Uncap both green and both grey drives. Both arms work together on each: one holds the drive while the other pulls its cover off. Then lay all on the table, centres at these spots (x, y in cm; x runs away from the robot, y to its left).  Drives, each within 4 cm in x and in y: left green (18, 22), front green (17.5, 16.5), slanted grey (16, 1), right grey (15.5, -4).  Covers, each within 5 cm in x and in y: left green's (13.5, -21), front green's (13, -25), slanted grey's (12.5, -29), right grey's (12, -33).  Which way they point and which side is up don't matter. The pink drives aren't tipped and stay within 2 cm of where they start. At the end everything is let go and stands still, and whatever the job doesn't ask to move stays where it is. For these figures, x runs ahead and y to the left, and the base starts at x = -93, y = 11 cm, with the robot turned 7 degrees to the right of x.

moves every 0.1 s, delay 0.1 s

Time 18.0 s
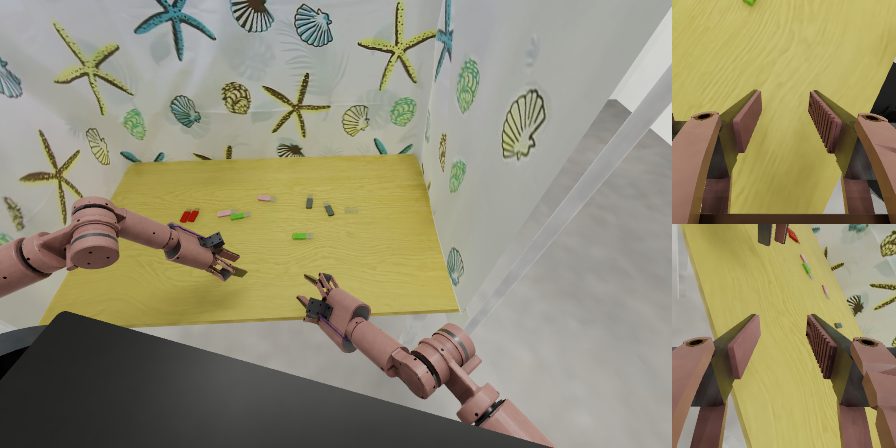C551 R483662336446551567531438572042e578617236 L442669354542587526552500415043e357607292 E515550

B520496495
B520496495
B520496495
B519496495
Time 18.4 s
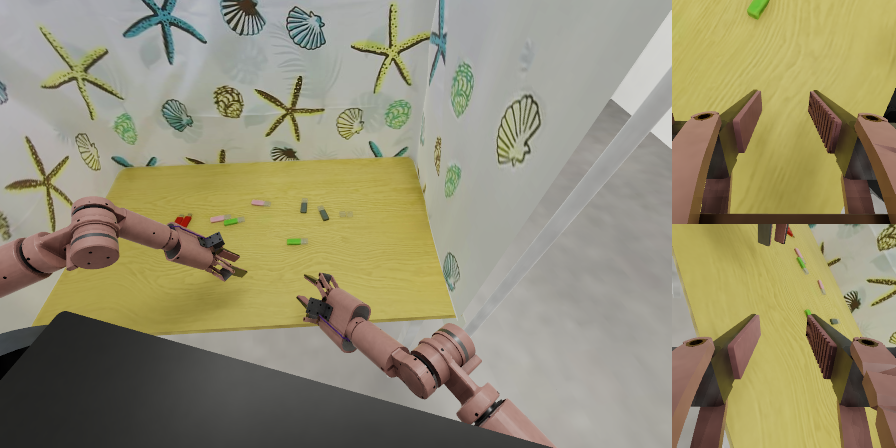C550 R483661339447551568532438572042e576617239 L442668357543587526552500414043e356607296 E515550

B519495494
B519495494
B519496494
B519496494
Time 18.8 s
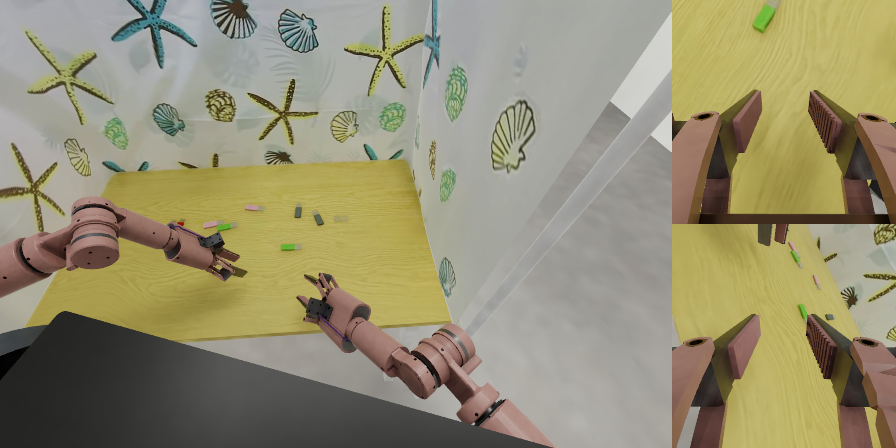C551 R480663336447551568532438572042e573618235 L439670354543587525551500414043e353609293 E515550

B519496495
B519496495
B519496495
B519496495
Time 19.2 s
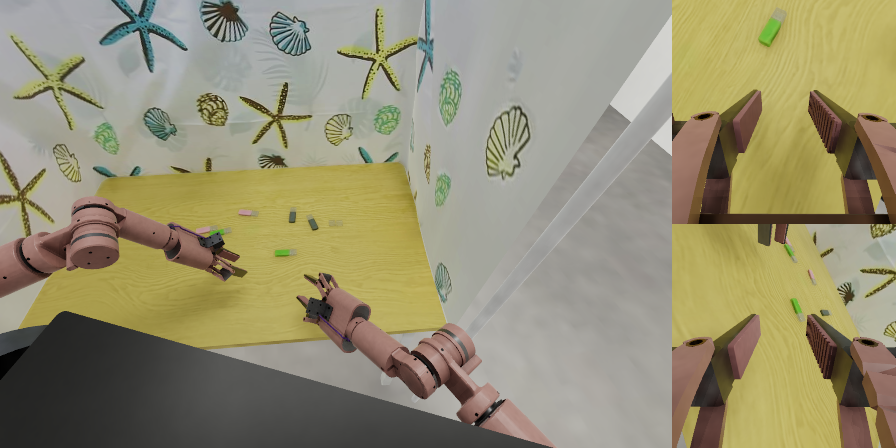C550 R481663341447551568532438572042e574618240 L440670359543587525551500414043e353608299 E515550

B519496495
B519496495
B519496494
B519496495
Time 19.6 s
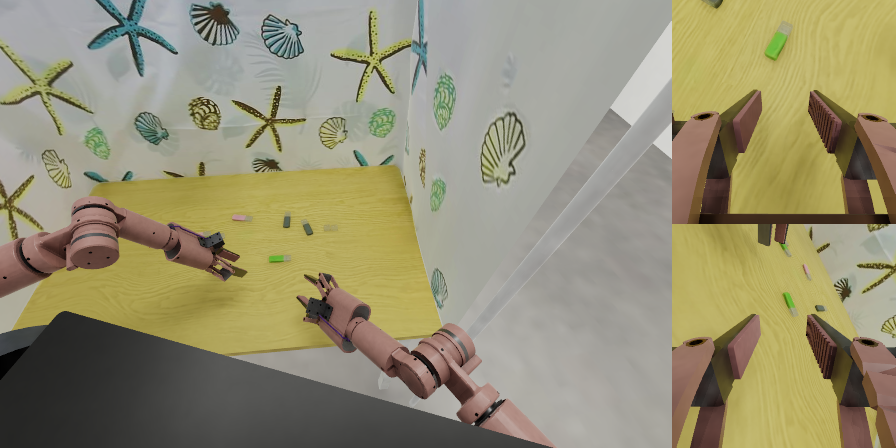C550 R481661340448551568532438571042e574616239 L441668358543587525551500414043e354606298 E515550

B519496494
B515497496
B510497498
B505498499
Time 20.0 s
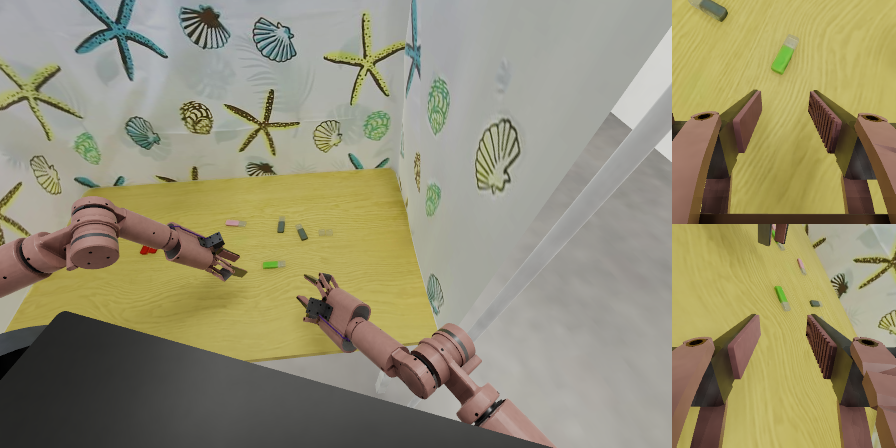C550 R482660334447551568532438572042e575616232 L441667352543587525551500414043e355606291 E515550

hold
hold
hold
L506502504500505499500
L511504508500510499500
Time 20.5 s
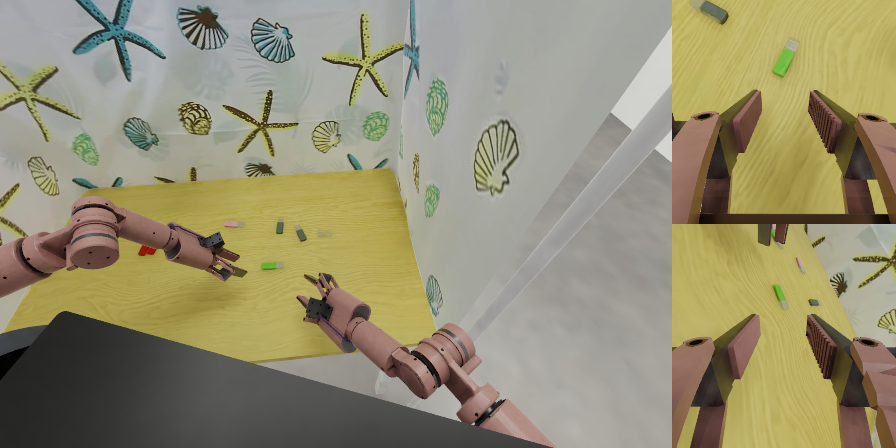C550 R483662339446551567531438572042e577617240 L443669356543587525551500414043e356607297 E515550

L521508515500520500500
L530512521500528500500
L525510522501523500500
L519509518501517500500
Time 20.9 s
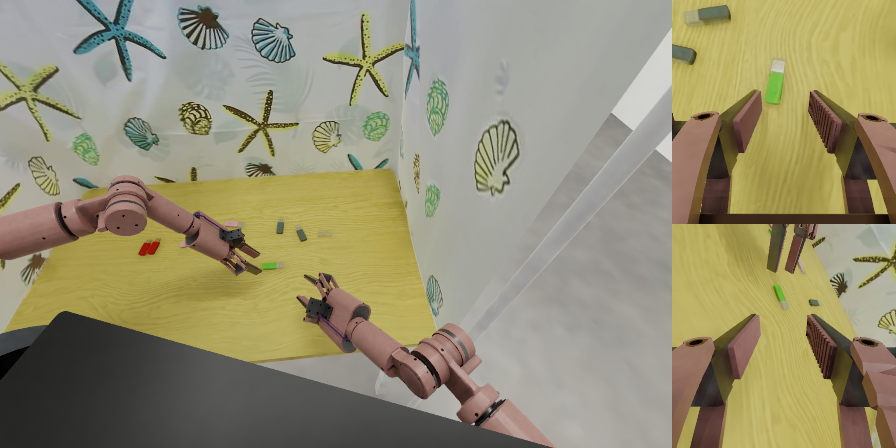C550 R483662339446551567531438572042e577617240 L452674363549586510521500402043e359601313 E515550

L512510509500508500500
L506509506
L503506500
hold
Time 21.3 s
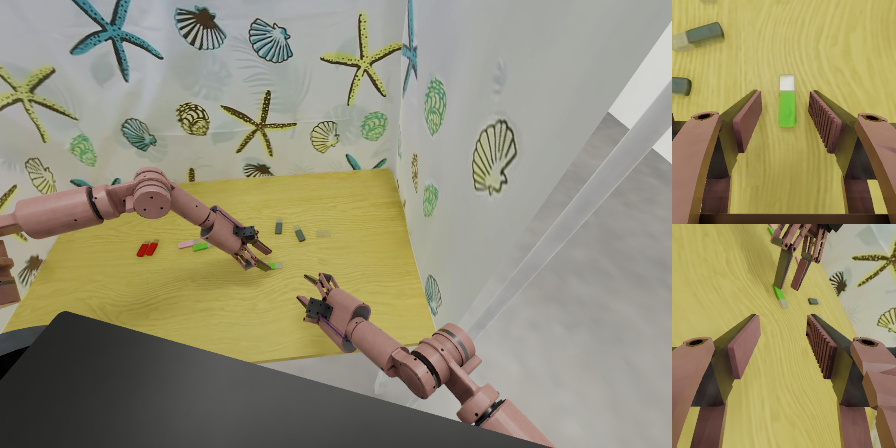C550 R483662339446551567531438572042e577617240 L456678366550586505511499401043e364599321 E515550

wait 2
L499500500
L498501499
L498501499
L498502499
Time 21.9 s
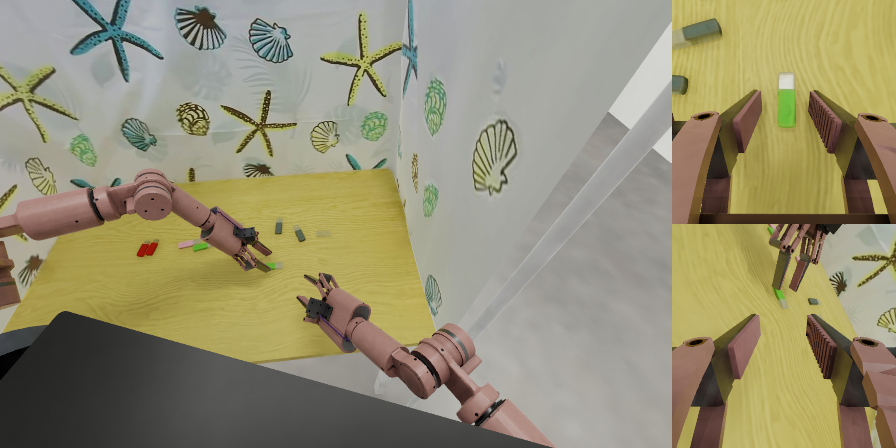C550 R483662339446551567531438572042e577617240 L456678366550586505511499401043e364599320 E515550

L498502499
L498501499
L498502499
L499502499
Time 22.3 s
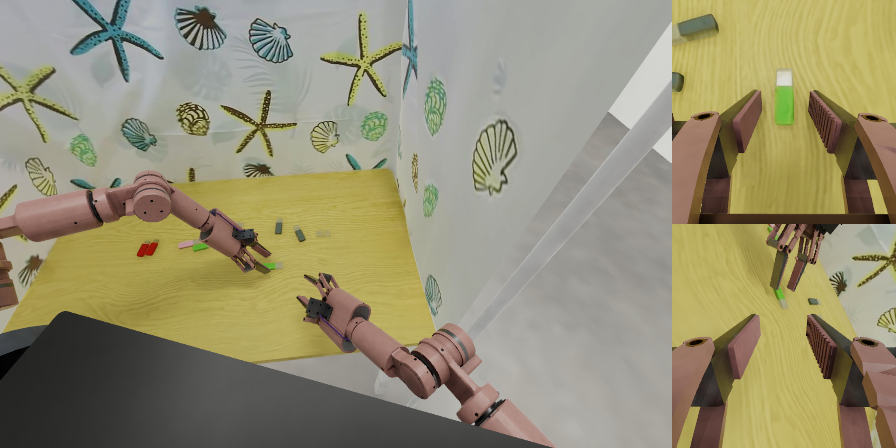C550 R483662339446551567531438572042e577617240 L456679365550586505511499401043e363599320 E515550

L500503500
hold
L500502500
L500502500
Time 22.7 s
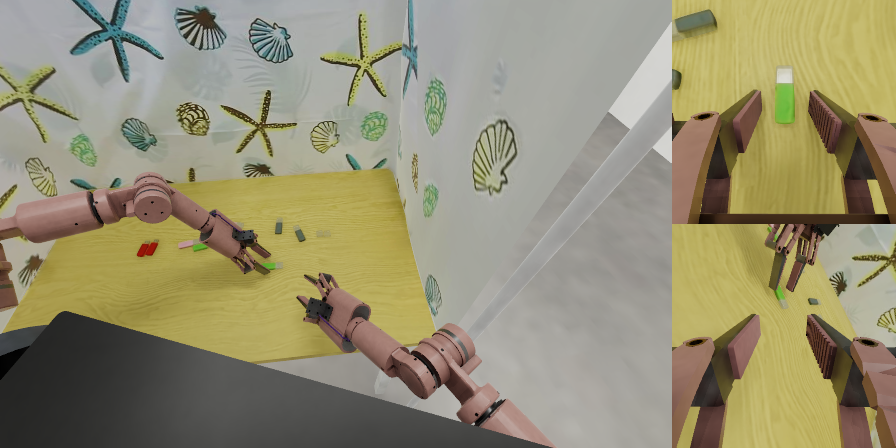C550 R483662339446551567531438572042e577617240 L455680365550586505511499401043e363600320 E515550

L499502499
L499502499
L500502500
L500502500
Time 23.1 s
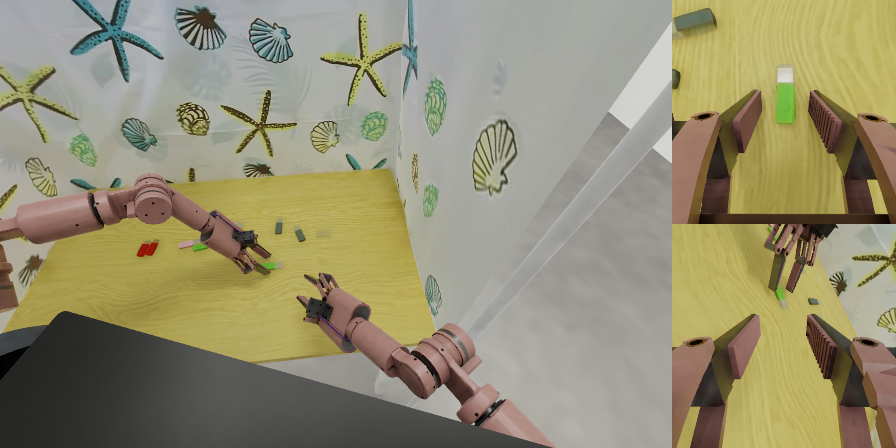C550 R483662339446551567531438572042e577617240 L455681365550586505511500401043e364600319 E515550

L500503500
L500502500
L500502500
L500502500
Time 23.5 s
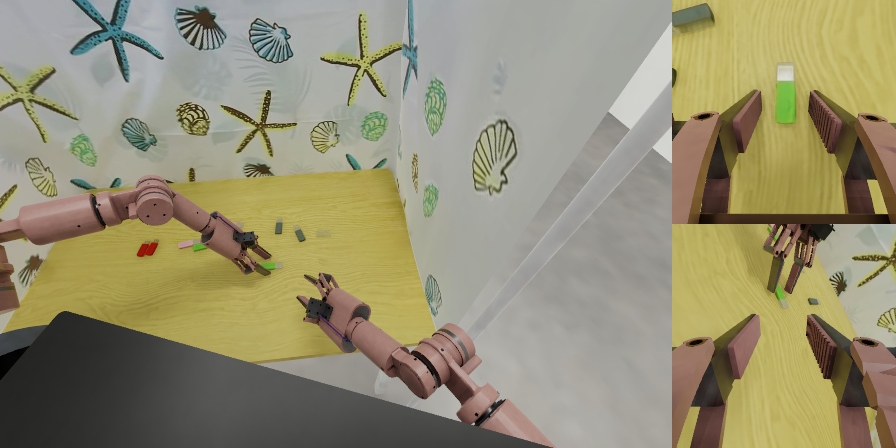C550 R483662339446551567531438572042e577617240 L455682366550586505511500401043e364600319 E515550

L500502500
L500502500
L500502500
L500500500
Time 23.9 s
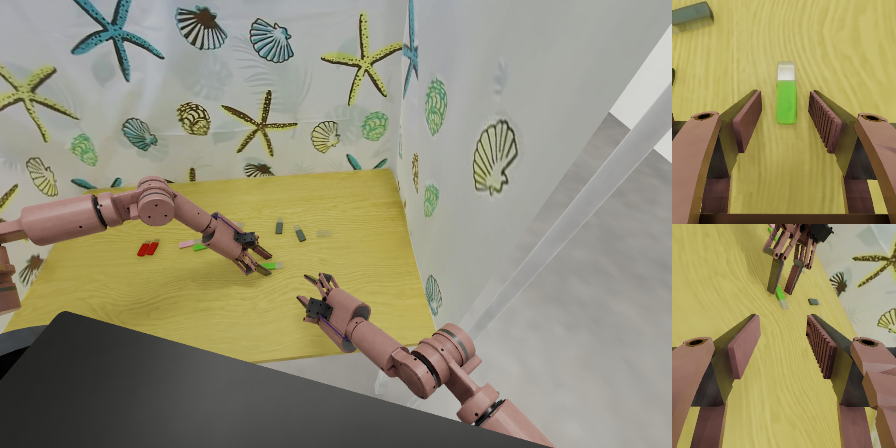C550 R482662339446551567531438572042e577617240 L456682366551586505511500401043e364601319 E515550

L500500500
hold
L499499500
L499498499
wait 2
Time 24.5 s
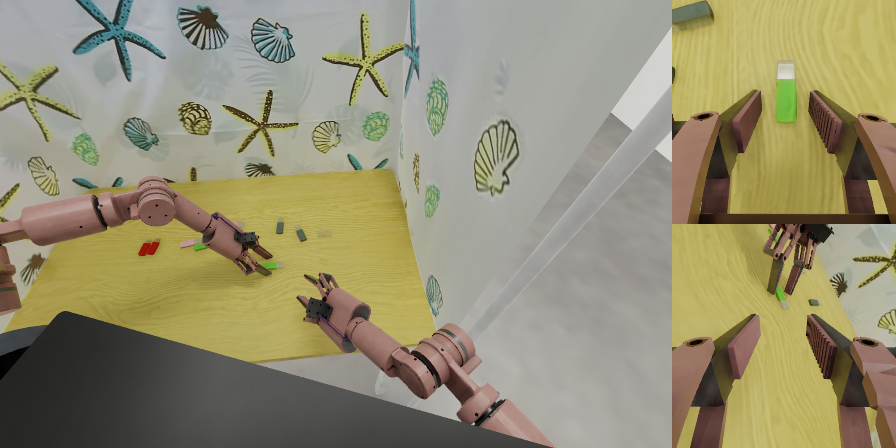C550 R483662339446551567531438572042e577617240 L456682366551586505511500401043e364601319 E515550

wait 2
L500498500
L500496500
L500497500500500501469
L500499500500500501469
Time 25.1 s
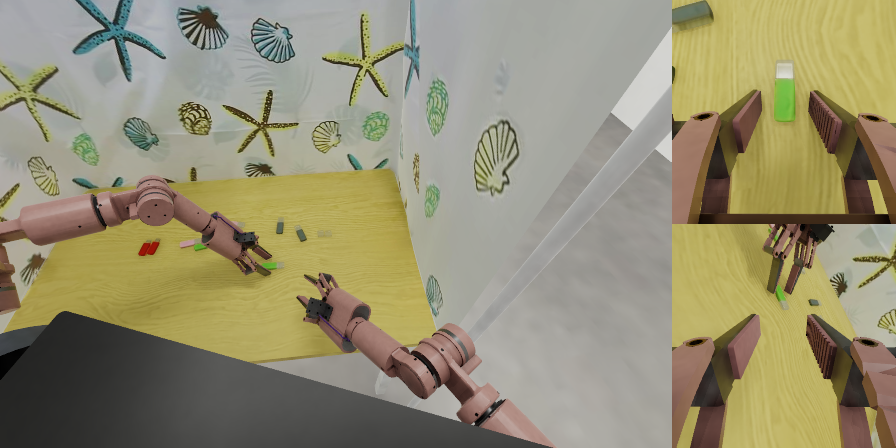C550 R483662339446551567531438572042e577617240 L455682365550586505511500401039e364601319 E515550

L500500500500500500480
L500500500500500500495
L500499500500500500495
L500499500500500500495
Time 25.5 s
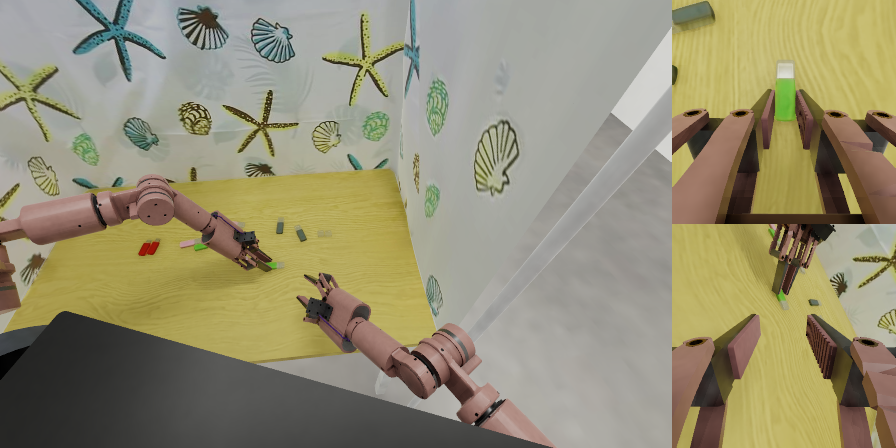C550 R483662339446551567531438572042e577617240 L456682366550587505511500401019e364600319 E515550

L500492500500500500505
L500485500
R499500502 L504478496507505498500
R498500505 L507474492513510497500
R497501510 L509480487519514497500
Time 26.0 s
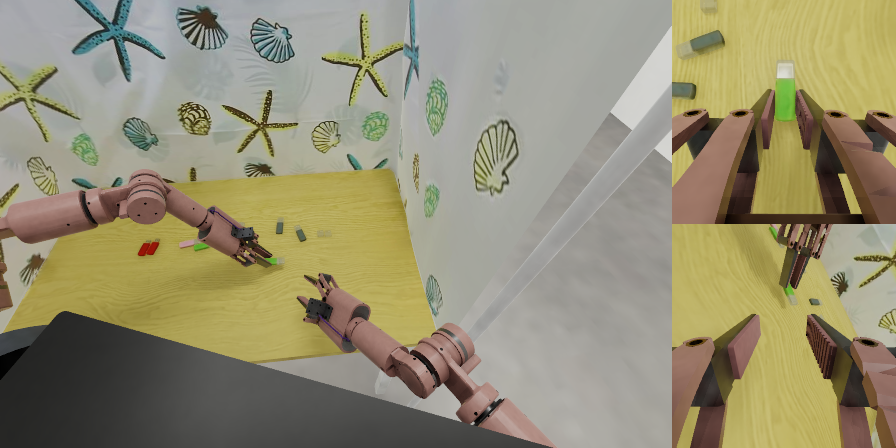C550 R483662339446552567530438572042e577617241 L457674365551585509506507400019e361599318 E515550

R496502514 L512484485524518496500
R496502514e501495520 L513487481524519496500
R497502513e502495520 L512487482524518496500
R498501511 L510489484520515496500
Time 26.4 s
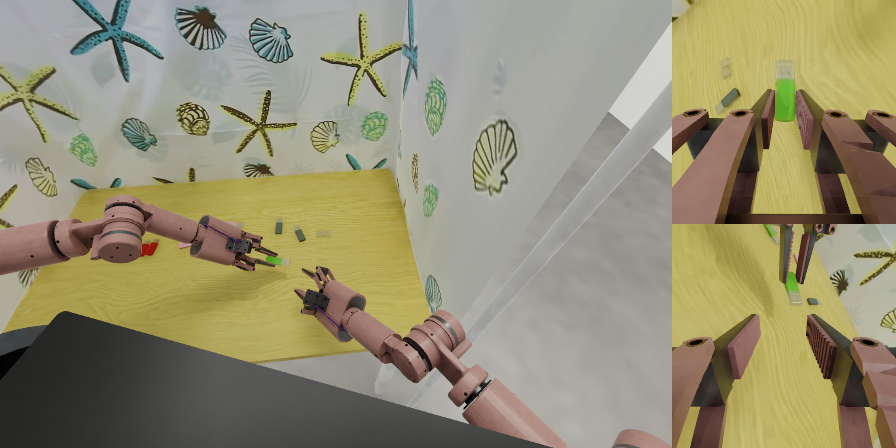C550 R481663344446552567531439573042e576615247 L462667360560577524482542411019e356602307 E515550

R498501509 L508492486516513497500
R498501506 L505495490510509498500
R499500503 L503497494506505499500
L501498498503502500500
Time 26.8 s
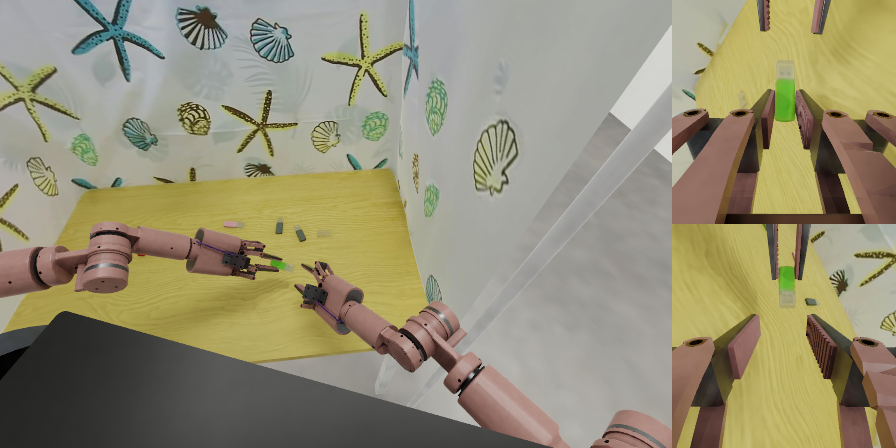C550 R480664348446552567530438572042e576614251 L466664355567569529470561427019e352603299 E515550

hold
hold
hold
R494499504
R489499507
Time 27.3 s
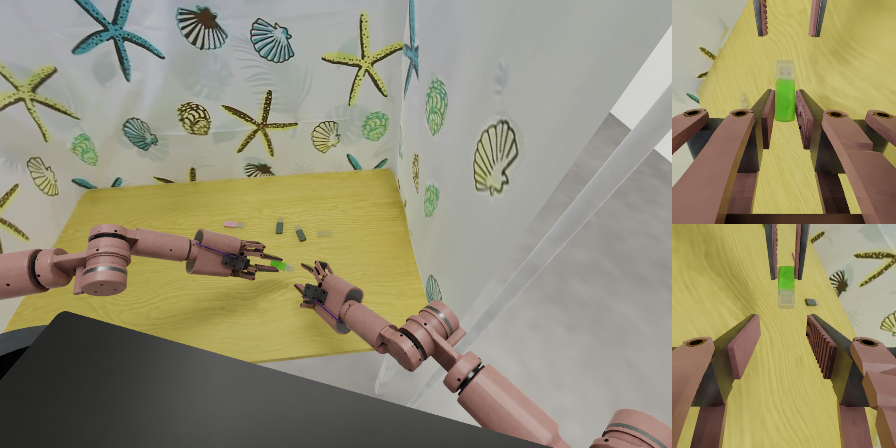C550 R480664348446552567530438572042e575613251 L466663355567568529469562428019e352603298 E515550

R485498509
R484499510500500501500
R487497507
R492498504
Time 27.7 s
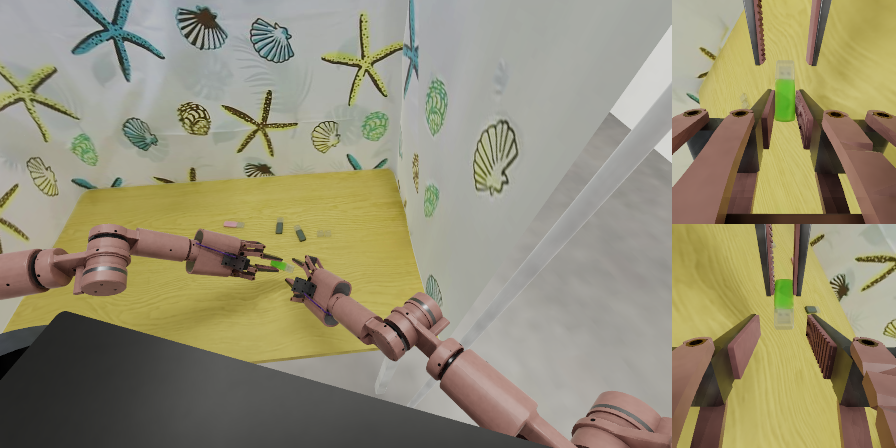C550 R474664352446551567531438572042e570608255 L466663355567568529469562428019e352603298 E515550

R496499502499500500470
R499499501499500500470
R500499501500500500480
R500500500501500500495
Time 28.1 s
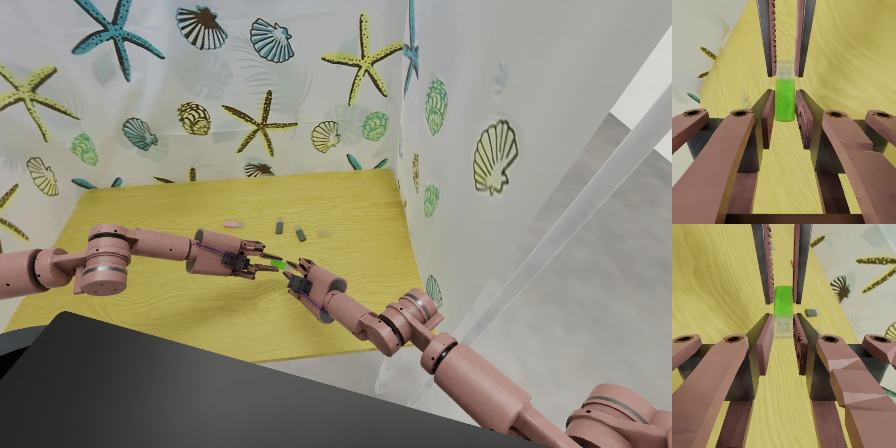C550 R472664352446552566531439573017e568606257 L466663355567568530469562428019e352603298 E515550

R500500500500500500495
R500499500500500500495e503499504
R500499500500500500505
hold
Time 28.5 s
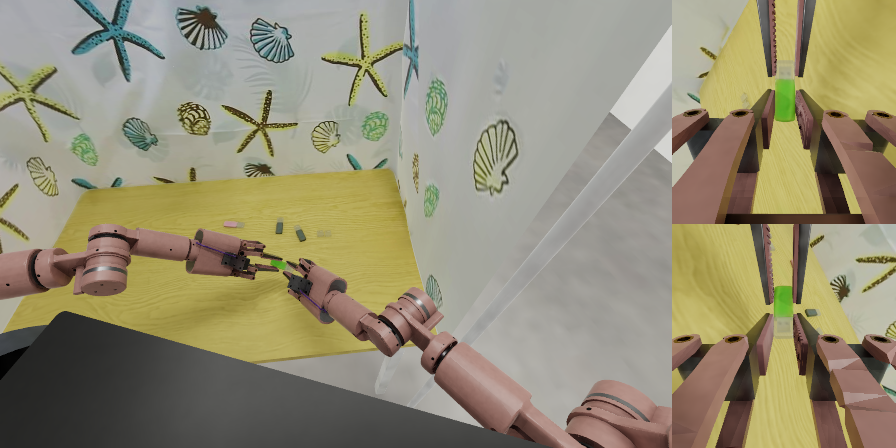C550 R472664352446552567531439573017e569606257 L466663355567568530469562428019e352603298 E515550

hold
hold
hold
R504500498 L496500502
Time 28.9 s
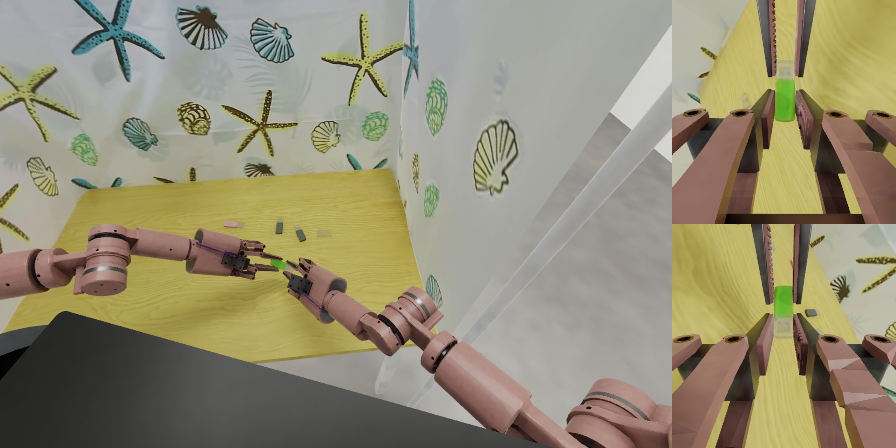C550 R472664352446552566531439573017e569607258 L466663355567568530469562428019e352603298 E515550

R508500496 L491500504
R511501495 L488500505
R513502495 L486502505
R511503497497504504500 L479502501497492499500
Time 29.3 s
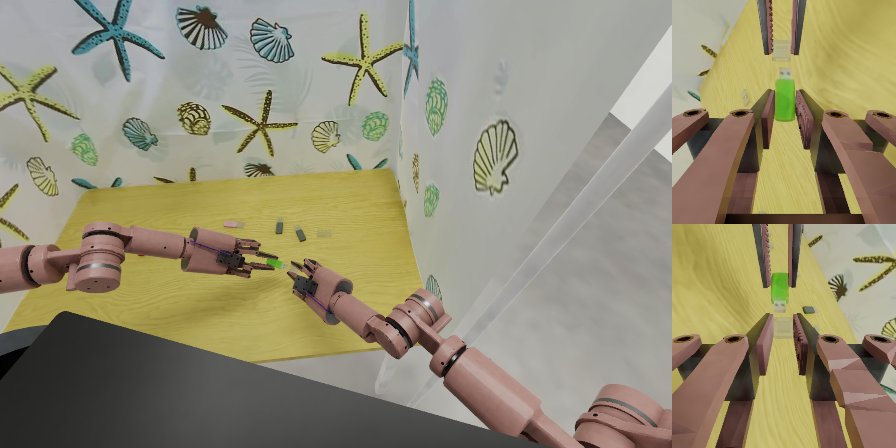C550 R476663351446551567531439572017e572609256 L462663356567568529469562428019e349600297 E515550

R509504499494508507500 L471503498493485497500
R508507499491510510500 L458506493489477496500
R507508500490511512500e500502496 L447509491486470496500
R508508501490511511500e500501497 L443510490485468495500
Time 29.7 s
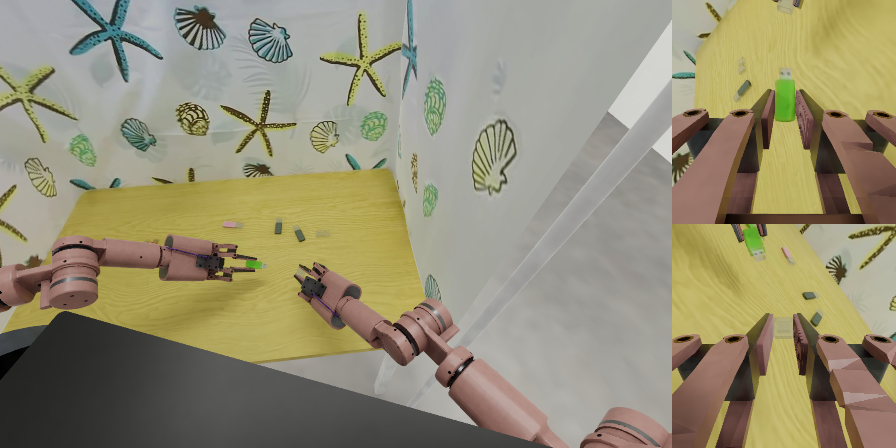C550 R479666351448552568547451574017e572612252 L448665355561569538493553416019e346599281 E515550

R508507501490510511500 L443509490485468494500
R508508500490511512500 L443509490485468495500
R508508501490511511500 L443509490485468495500
R507508500489511512500 L443508490486468495500e507488462
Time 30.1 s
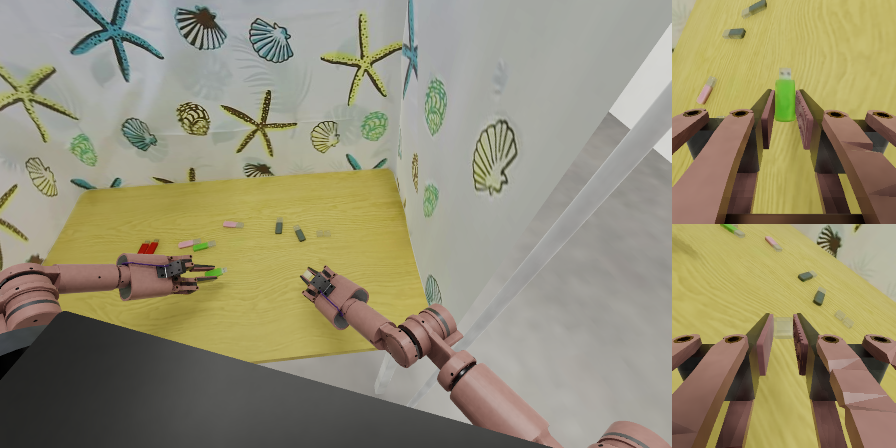C550 R483669351450554568565472570017e571612249 L423669350546574549540532414019e349598255 E515550

R506507500490511512500 L443508490485469495500e505488470
R505508500490511511500 L444508490486470495500
R505509500490511511500 L445507491487469495500
R505516500495506506500e506501507 L456508492487473496500
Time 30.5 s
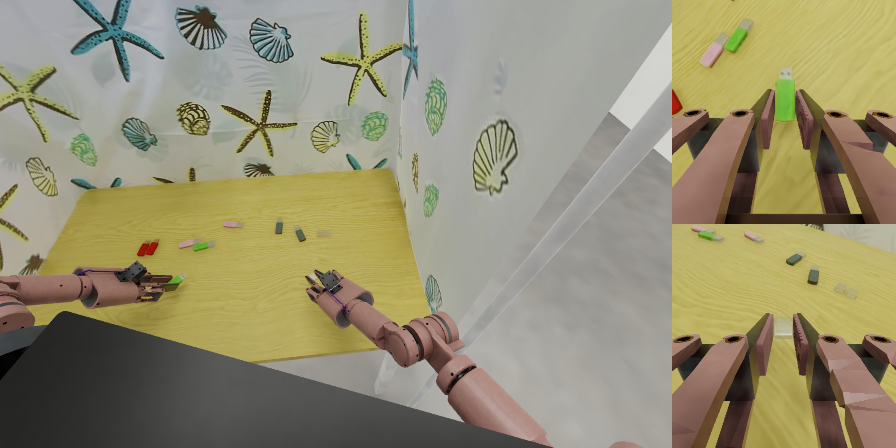C550 R486673352452556568579494561017e569611248 L399672345529582550578510438019e352595243 E515550

R504522500e512502514 L467508495489477497500e503503501
R504517501 L479513498495488498500
R501510500 L486520499
R500504500 L493517498
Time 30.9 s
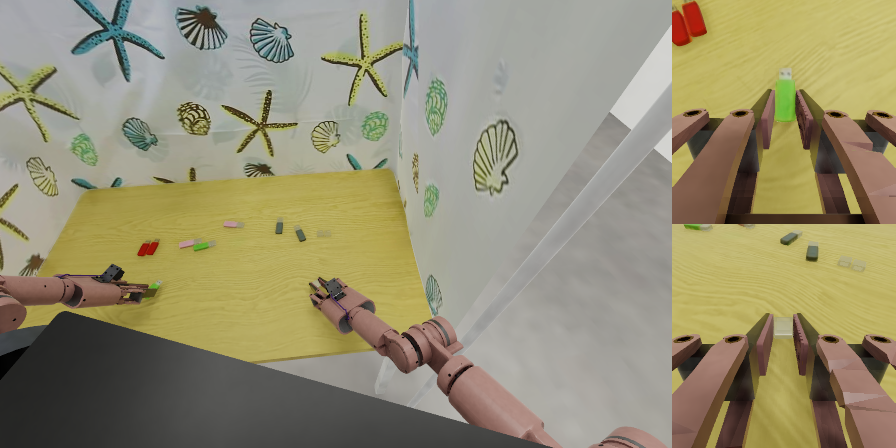C550 R487680351453557568582499558017e571611250 L387678343521586546592500460019e354595241 E515550

L498510499
L500504500500499500514
L500502500500499500513
L500500500500500500509
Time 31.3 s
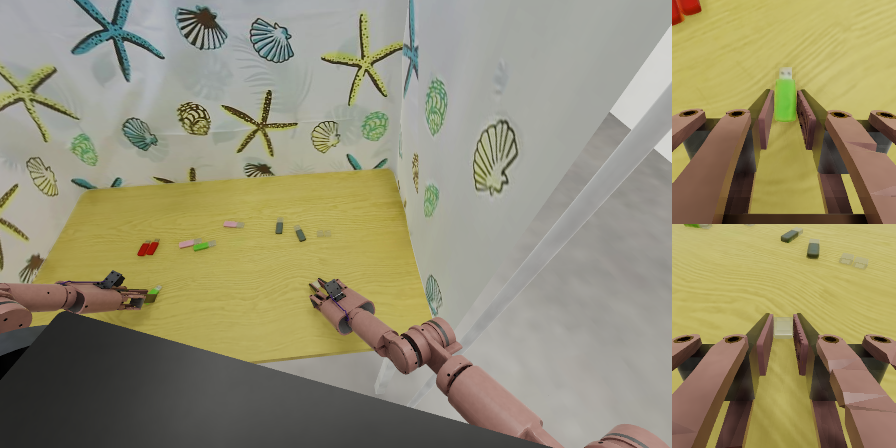C550 R487681351453557567582499558017e571611251 L385682342520587546592500460025e354595241 E515550

hold
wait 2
R500501500
R500502500
R500502501
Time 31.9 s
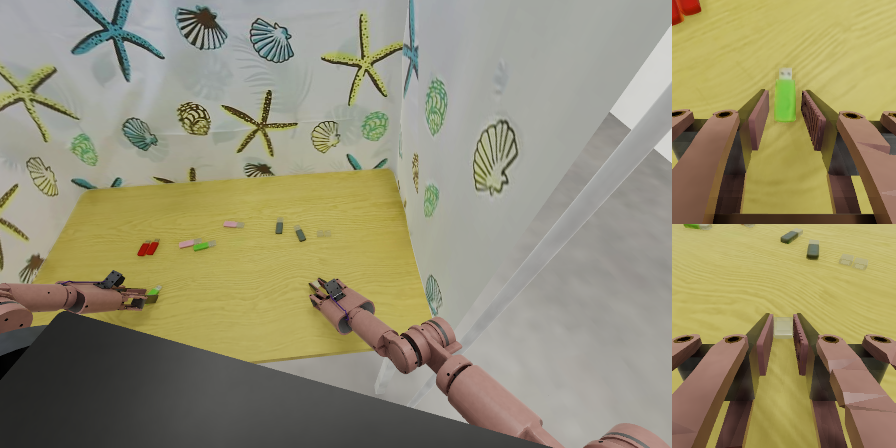C550 R487681351453557568582499558017e571611251 L385682342520586546592500460030e354595241 E515550

R500502500
R500502500
R500503500
R500500500
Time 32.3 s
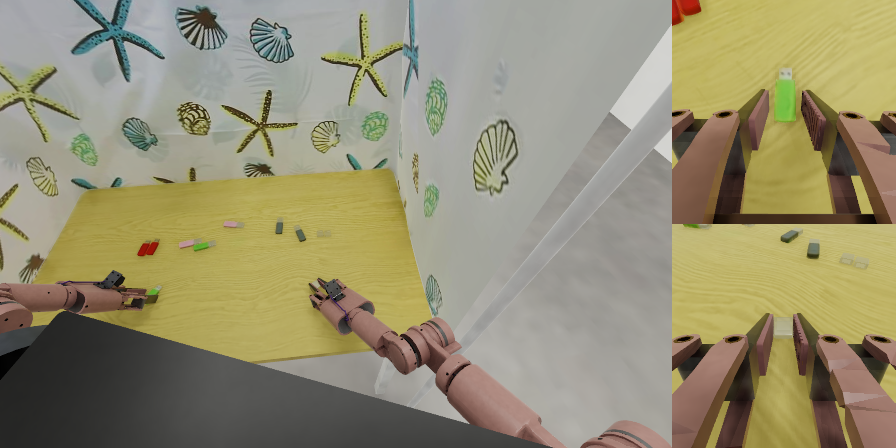C550 R487682352453556568582499558017e571611252 L385682342520586546592500460030e354595241 E515550

R500500500
hold
hold
R500499500500500500514
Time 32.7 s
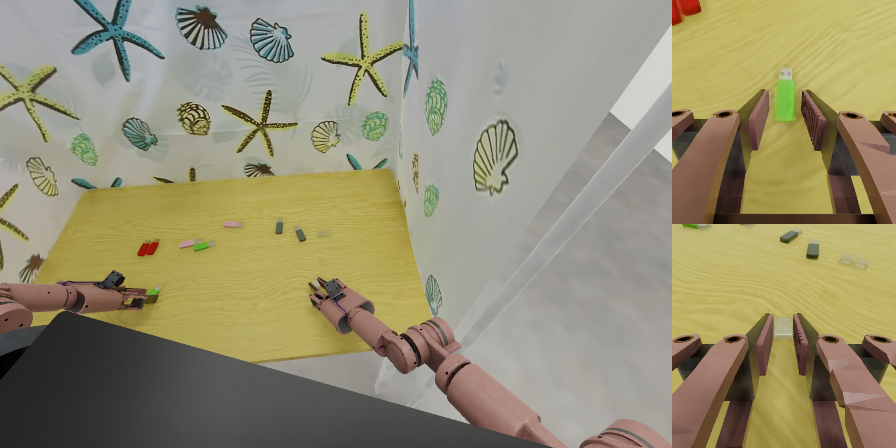C550 R487682352453556568582499558017e571611252 L385682342520586546592500460030e354595241 E515550

R500498500500500500514
R500499500500500500511
hold
hold
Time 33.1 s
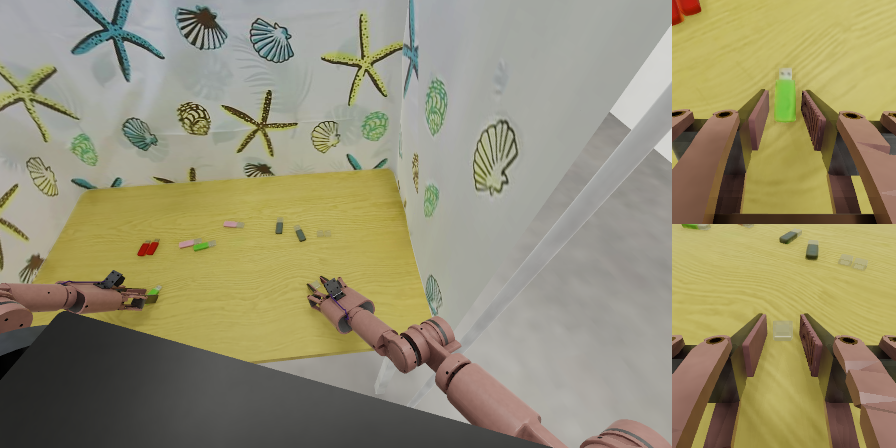C550 R487681352453556568582499558030e571611252 L385682342520586546592500460030e354595241 E515550

hold
R500491500 L500492500
R500482500 L500484500
R499479497504496496512 L516482511499497500513
R498478494507493492512 L531482522499495501513
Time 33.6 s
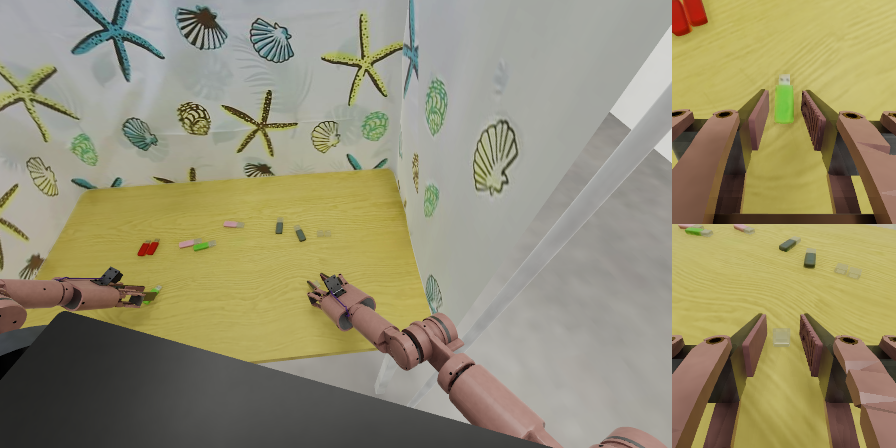C550 R487677352453556568581497559032e572612250 L386678343519587545592500462032e355597243 E515550

R498482494509490490508 L546487534500494500509
R497485494510488488500e518507504 L552495537500492499500
R498487493511488487500 L555495539500492499500
R498485494512487487500 L555495537499492499500
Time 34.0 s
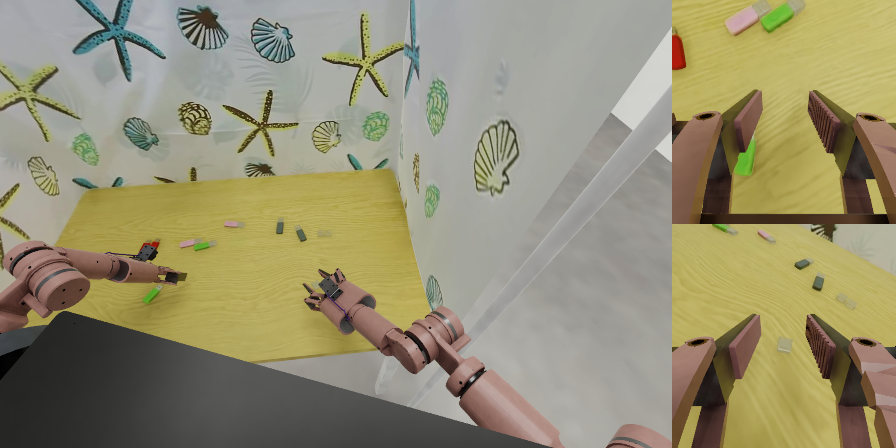C550 R486670349451554568569476569041e576614249 L403675356513588545596500472042e369614259 E515550

R498487493511488487500 L555495538500492499500
R498485493511488488500 L555496538500492500500
R497486492511487488500 L554496537499493500500
R498487493511488487500 L554495537499493499500
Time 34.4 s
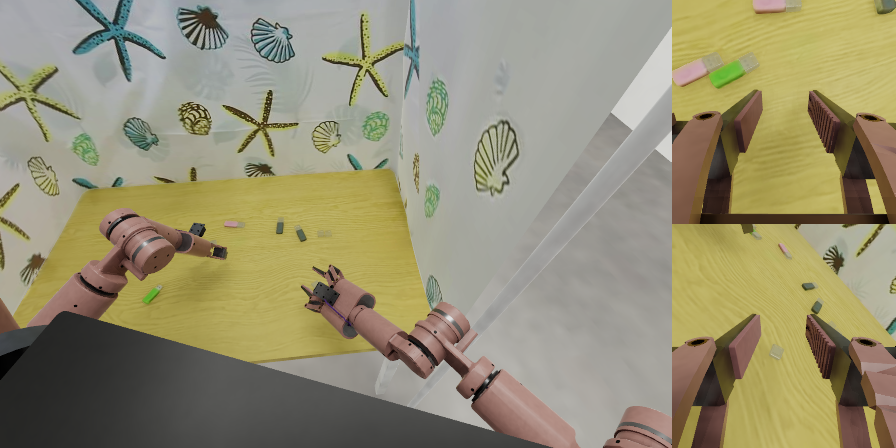C550 R485664345448552568548452574041e582616251 L425675371507589544599500485042e391625281 E515550

R499489495509491490500 L553495537499492500500
R498491496507493493500 L553496536499492500500
R500496499503496496500 L551496535499492500500
R500498500 L549497534499492500500
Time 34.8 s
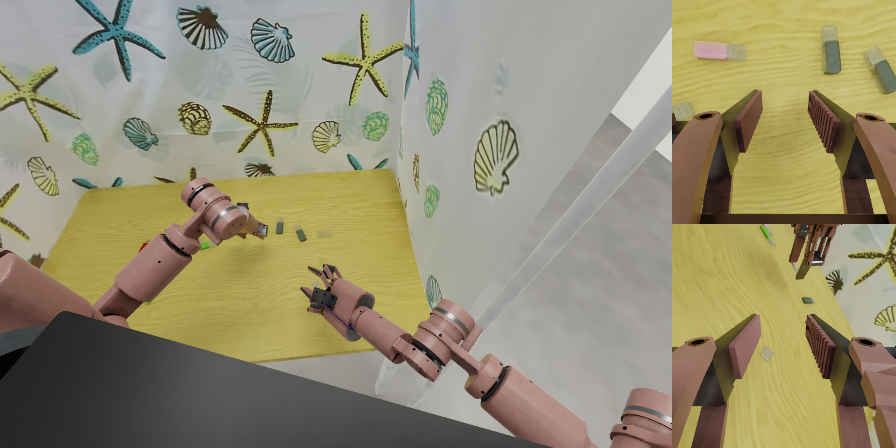C550 R485660343446551567532439572041e586616254 L446674386502591542600500497042e412623300 E515550

L537504528499495500500
L524511522500497500500
L511512513
L503511505
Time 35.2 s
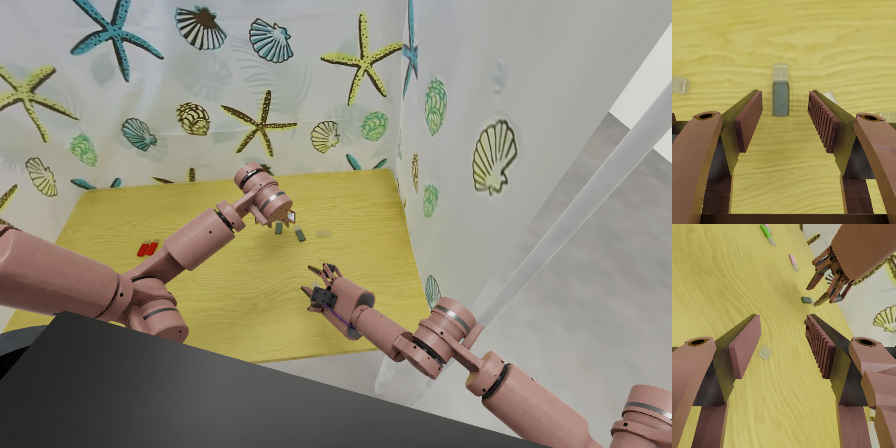C550 R485660344446551567531438572041e587616255 L459677397498591542600500504042e424616311 E515550

L500506502
hold
hold
hold
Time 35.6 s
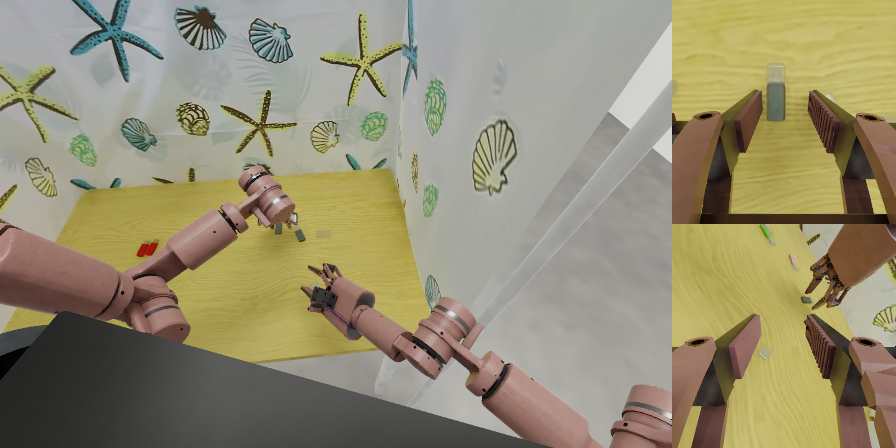C550 R485660344446551567531438572041e587616255 L460680398498591542600500504042e424616311 E515550

L495502500
L490504500500501500500
L492506500
L497508500
L500504500500500500471
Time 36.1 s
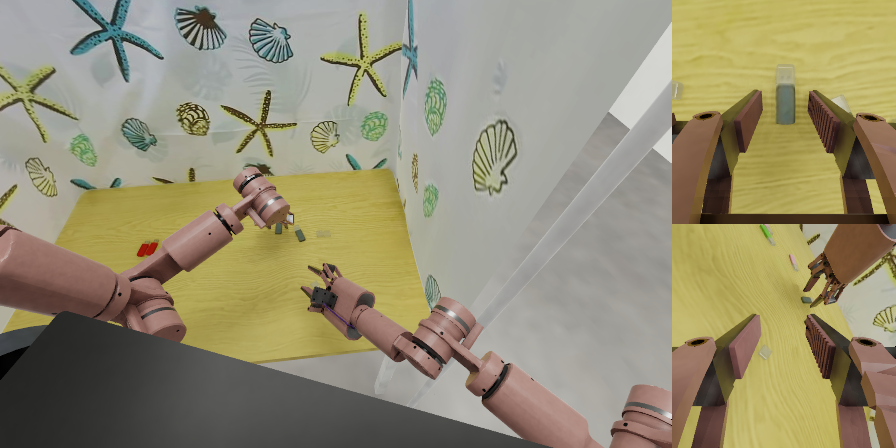C550 R485660344446551567531438572041e587616255 L458681399499591542600500504042e422616311 E515550

L500501500500500500471
L500500500500500500480
L500500500500500500495
L500500500500500500495
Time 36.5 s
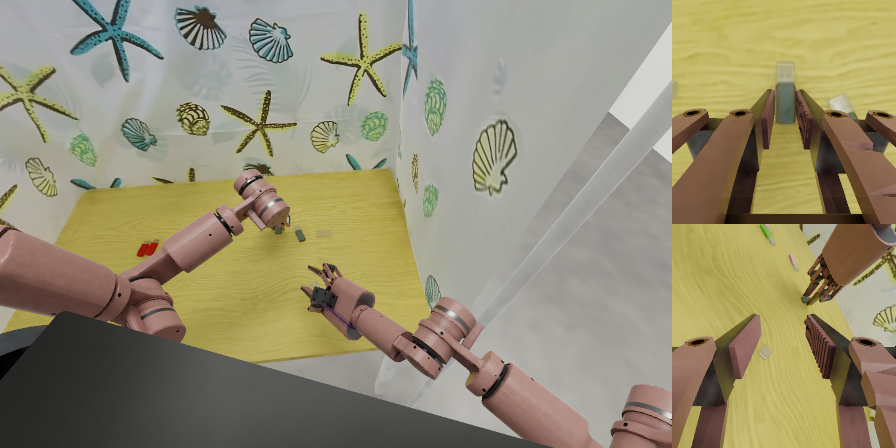C550 R485660344446551567531438572041e587616255 L458682399499591542600500503019e422617310 E515550

L500500500500500500495
L500491499500500500505
L500482499
L502479493503511502500
L504479485507521504500
L503486477509527505500
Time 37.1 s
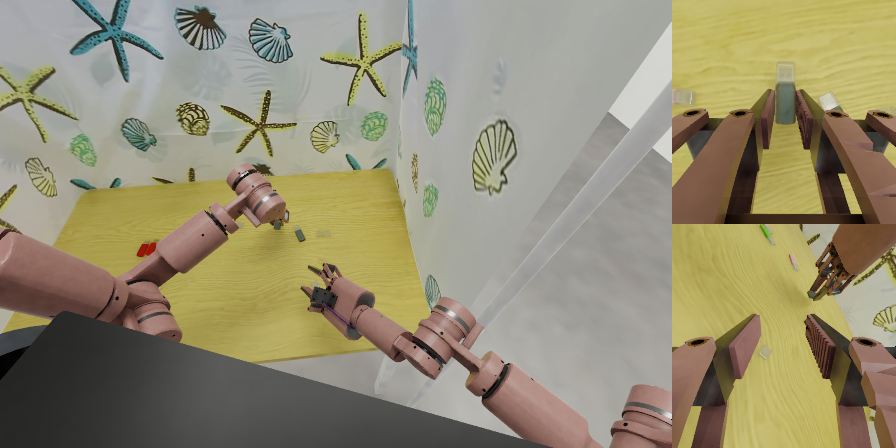C550 R485660344446551567531438572041e587616255 L458675397502589545600502493019e419618308 E515550

L503493474511531507500
L502496472511532507500
L502496471511533508500
L502496471511533508500
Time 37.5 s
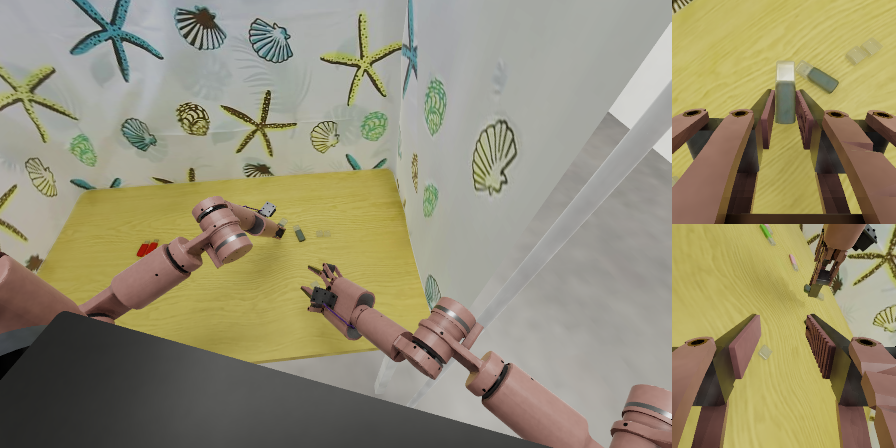C550 R485660344446551567531438572041e587616255 L460670386517582555585517450019e402624298 E515550

L502496471511533508500
R498500502 L502495471511533507500
R497501503 L502495471511533507500
R494503506 L501496471511533508500
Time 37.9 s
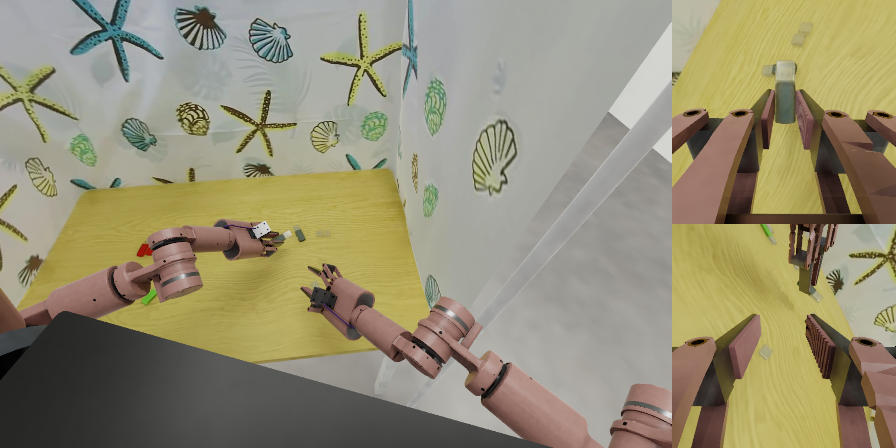C550 R484660344446552567531438573041e586616255 L463667375536574556548537420019e379620295 E515550

R492505509 L502496471511532508500
R491505509 L502495472511532508500
R492504508 L502495472511533508500
R493502507 L501495476509528507500
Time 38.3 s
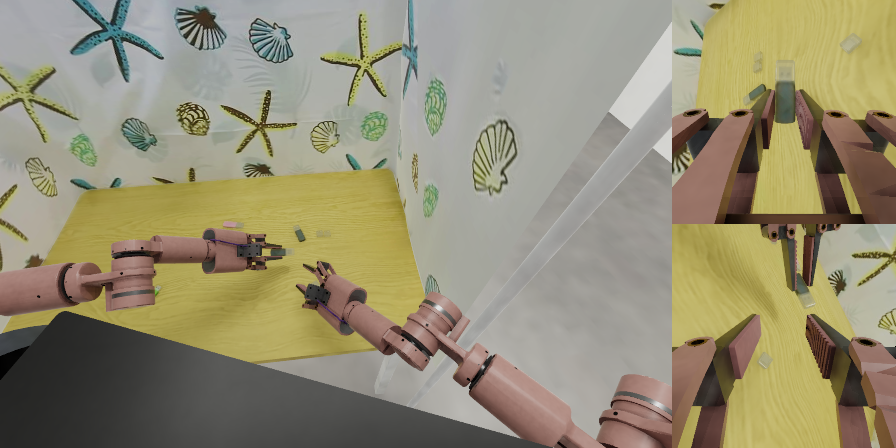C550 R481663347446552566531439573041e583614258 L465665363553571546500554416019e360609300 E515550

R495502505 L500496480508524506500
R496501503 L501497487506516504500
R498501502 L499499493503509503500
L500499496501505501500e497490508
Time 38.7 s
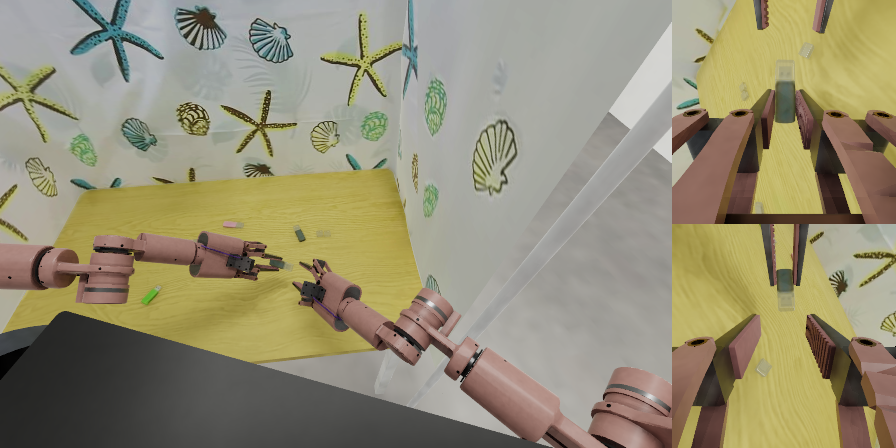C550 R479663349446552566531439573041e580612259 L465664355560572536471561426019e352598308 E515550

hold
hold
hold
hold
